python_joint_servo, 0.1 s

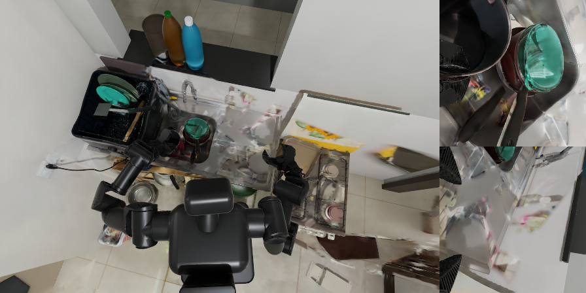R joints 19 -10 -28 -154 11 72 53, 382 -332 344, 80 22 -57, 27 -96 1, 95. L joints -20 51 -29 -111 34 63 -26, 447 217 168, 31 -42 -85, -72 -69 8, 7. Camera 20 -44 1450, 32 0 -95, -3 -100 -1
right.servo_j([0.333, -0.168, -0.490, -2.689, 0.199, 1.256, 0.931])
right.gripper.move(0.095)
left.servo_j([-0.348, 0.893, -0.503, -1.930, 0.587, 1.091, -0.456])
left.gripper.move(0.007)

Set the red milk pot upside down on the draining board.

right.servo_j([0.331, -0.167, -0.487, -2.691, 0.205, 1.259, 0.934])
left.servo_j([-0.355, 0.937, -0.418, -1.977, 0.659, 1.120, -0.489])
left.gripper.move(0.000)
